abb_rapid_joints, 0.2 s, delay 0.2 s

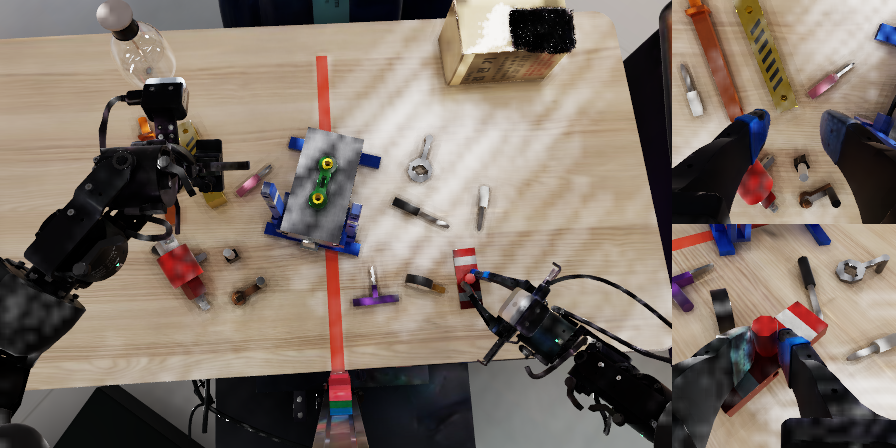R joints 4 60 -69 67 30 2 48, 215 -201 71, 66 63 -41, 74 -65 19, 14. L joints -53 -43 63 85 -65 36 61, 379 172 157, 41 0 -91, -1 -100 -1, 34. Camera 154 1 750, 22 -2 -98, -5 -100 1
T_ROB_R: MoveAbsJ [4.1,59.9,-68.7,66.6,29.6,2.1,47.8], vmax, fine, tool0;
T_ROB_R: g_MoveTo 13.8;
T_ROB_L: MoveAbsJ [-52.7,-42.7,63.5,84.8,-64.8,36.4,61.1], vmax, fine, tool0;
T_ROB_L: g_MoveTo 34.0;

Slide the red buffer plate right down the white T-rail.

T_ROB_R: MoveAbsJ [2.4,67.1,-69.7,81.2,21.4,-9.6,40.4], vmax, fine, tool0;
T_ROB_R: g_MoveTo 0.0;
T_ROB_L: MoveAbsJ [-40.8,-42.0,54.8,76.1,-62.7,35.7,53.7], vmax, fine, tool0;
T_ROB_L: g_MoveTo 33.9;
